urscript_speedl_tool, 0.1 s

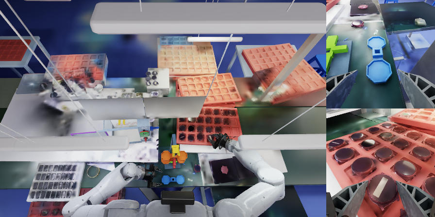R 360 1225 460, -54 62 57, 74 3 68, 45. L 2 1238 179, 78 62 -6, -7 -1 -100, 67. Camera 1284, 1 87 49, 100 -1 0

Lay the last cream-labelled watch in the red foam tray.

speedl(in_tool([-0.019, 0.002, 0.012, 0.00, 0.00, 0.00]), a=5) # right
rq_move(255) # right
speedl(in_tool([0.001, 0.004, 0.008, 0.00, 0.00, 0.00]), a=5) # left
rq_move(45) # left
